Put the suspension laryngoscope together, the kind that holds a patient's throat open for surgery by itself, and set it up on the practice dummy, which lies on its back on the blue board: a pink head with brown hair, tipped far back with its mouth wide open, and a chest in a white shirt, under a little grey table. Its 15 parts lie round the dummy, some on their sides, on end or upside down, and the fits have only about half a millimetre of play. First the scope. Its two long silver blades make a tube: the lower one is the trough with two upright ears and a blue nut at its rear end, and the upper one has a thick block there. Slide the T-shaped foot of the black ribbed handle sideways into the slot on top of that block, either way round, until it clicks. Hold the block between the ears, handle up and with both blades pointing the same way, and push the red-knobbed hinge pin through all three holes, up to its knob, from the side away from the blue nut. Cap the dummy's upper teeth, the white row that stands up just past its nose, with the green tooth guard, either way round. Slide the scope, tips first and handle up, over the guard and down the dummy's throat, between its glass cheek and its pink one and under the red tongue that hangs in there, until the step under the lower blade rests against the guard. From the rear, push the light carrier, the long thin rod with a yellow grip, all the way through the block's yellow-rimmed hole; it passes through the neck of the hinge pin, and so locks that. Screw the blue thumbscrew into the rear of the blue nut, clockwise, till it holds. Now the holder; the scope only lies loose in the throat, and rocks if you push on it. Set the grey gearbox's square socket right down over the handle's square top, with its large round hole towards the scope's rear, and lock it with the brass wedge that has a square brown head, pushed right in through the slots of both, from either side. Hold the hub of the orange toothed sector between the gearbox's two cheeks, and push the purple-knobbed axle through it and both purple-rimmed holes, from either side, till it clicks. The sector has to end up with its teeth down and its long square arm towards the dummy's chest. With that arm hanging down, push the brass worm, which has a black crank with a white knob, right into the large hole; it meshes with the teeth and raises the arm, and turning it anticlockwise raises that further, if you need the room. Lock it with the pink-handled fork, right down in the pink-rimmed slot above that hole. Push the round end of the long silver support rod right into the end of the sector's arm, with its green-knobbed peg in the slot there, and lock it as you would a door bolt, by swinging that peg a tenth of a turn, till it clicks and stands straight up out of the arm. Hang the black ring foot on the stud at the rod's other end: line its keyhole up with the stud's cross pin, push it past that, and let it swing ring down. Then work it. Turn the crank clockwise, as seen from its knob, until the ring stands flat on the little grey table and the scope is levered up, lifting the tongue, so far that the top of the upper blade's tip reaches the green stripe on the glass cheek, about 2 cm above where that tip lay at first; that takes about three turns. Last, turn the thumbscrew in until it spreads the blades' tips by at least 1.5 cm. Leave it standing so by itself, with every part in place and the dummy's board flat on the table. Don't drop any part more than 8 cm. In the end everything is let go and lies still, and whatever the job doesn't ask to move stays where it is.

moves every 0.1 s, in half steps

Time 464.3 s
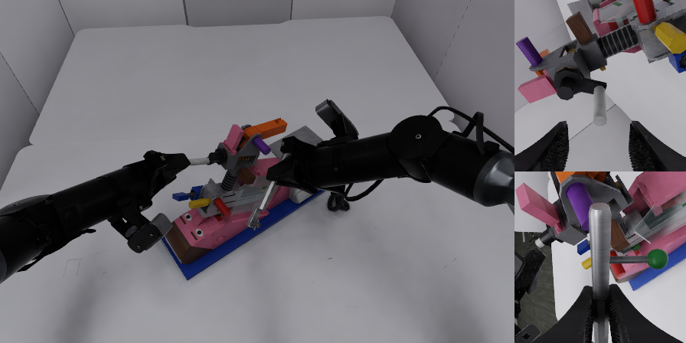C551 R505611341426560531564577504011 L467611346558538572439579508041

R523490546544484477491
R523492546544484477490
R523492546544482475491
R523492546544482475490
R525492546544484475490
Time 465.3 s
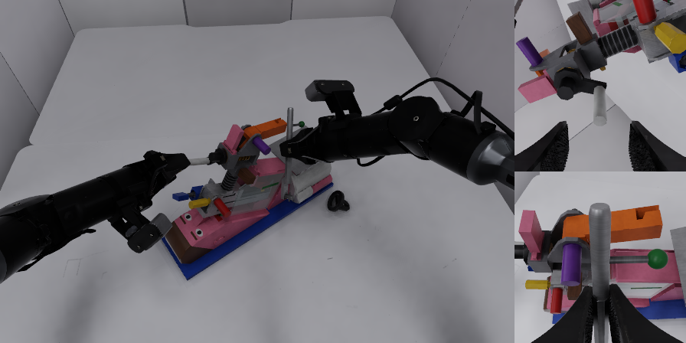C551 R511610355434561543573538557011 L467611346558538572439579508041

R526492548542484471491
R527492546540484471490
R529494546540484471490
R529494546539484469490
R528494548539484469490
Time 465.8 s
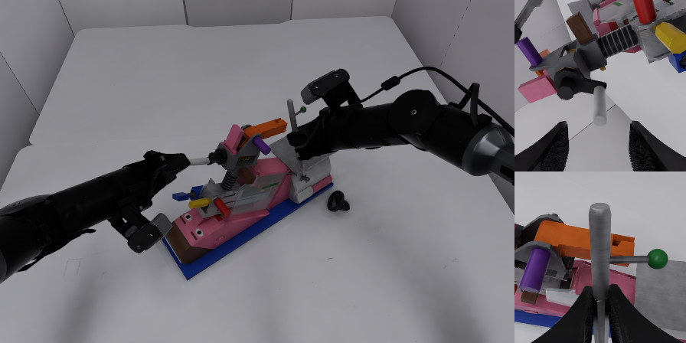C551 R514610362438562549568512572011 L467611346558538572439579508041

R528494548539484469490
R528494548539484467490
R529496546539484467491
R529496546539484467491
R529496546537484467490
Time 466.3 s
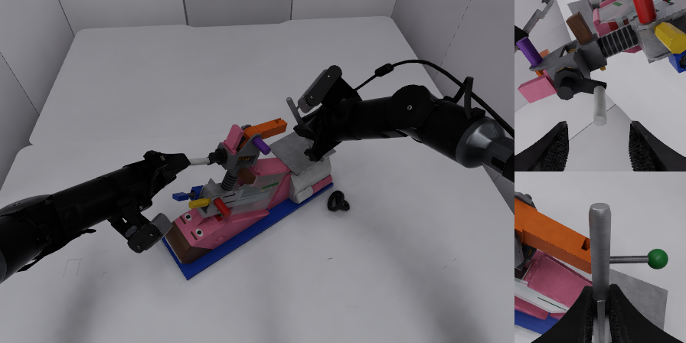C551 R518611370444562555555478581011 L467611346558538572439579508041

R531496546537486467491
R531498546537486465490
R531500546535484465490
R531500546535484465490
R531500546535484465491
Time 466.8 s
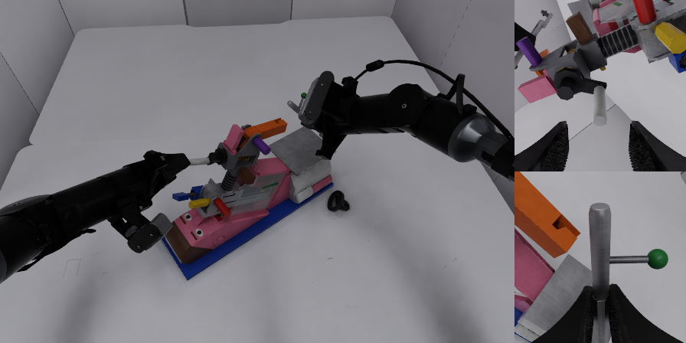C551 R522613376450562560537453580011 L467611346558538572439579508041

R529502546533484464490
R529502544533484462490
R529504544531484462490
R529506542531486462490
R527508542531486462490
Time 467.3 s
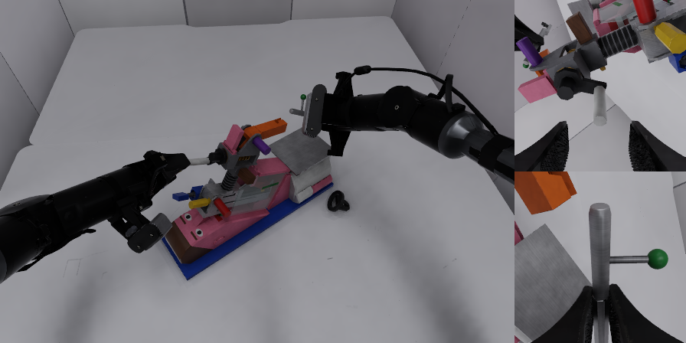C551 R526617383456562565509431572011 L467611346558538572439579508041

R527508542531484462490
R523510540529484460490
R519510538529484460490
R506500523522490472490
R497492510515494485490
